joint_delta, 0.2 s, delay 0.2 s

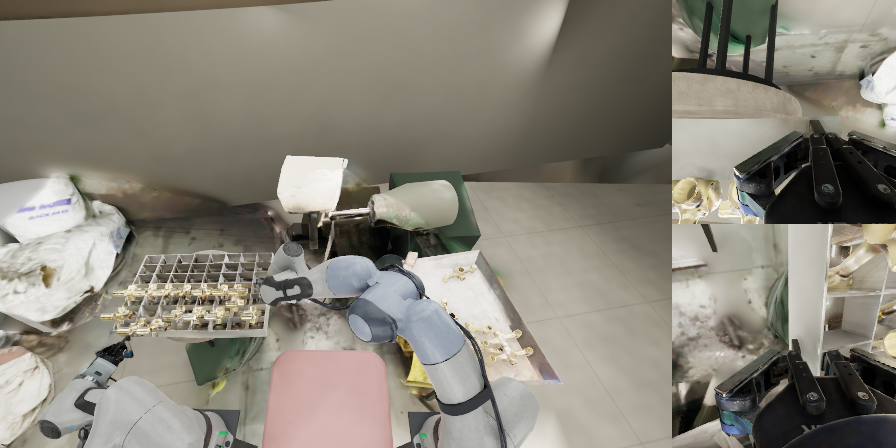R joints 37 60 14 -81 10 155 32, 495 247 534, -1 39 -92, -3 92 39, 24. L joints -31 -86 134 -140 52 182 73, 305 747 528, 86 5 -50, -5 100 2, 0. Camera -77 -28 1672, 64 0 -77, 1 -100 1

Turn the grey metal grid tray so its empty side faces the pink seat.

R520476502462504515521499 L443526477487435548507500
